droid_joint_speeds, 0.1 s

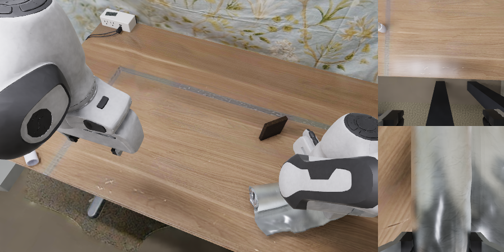R joints -4 22 7 -137 -9 159 115, 493 -213 79, -1 -1 -100, -86 -52 1, 46. L joints 0 -38 -1 -159 -1 120 45, 326 246 320, -2 -1 -100, 1 -100 1, 78. Camera 146 -5 773, 51 18 -84, 33 -94 0

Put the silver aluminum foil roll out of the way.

[-0.28, 0.17, -0.11, 0.01, 0.00, 0.16, -0.38, 0.49, 0.00, 0.00, 0.00, 0.00, 0.00, 0.00, 0.00, 0.00]
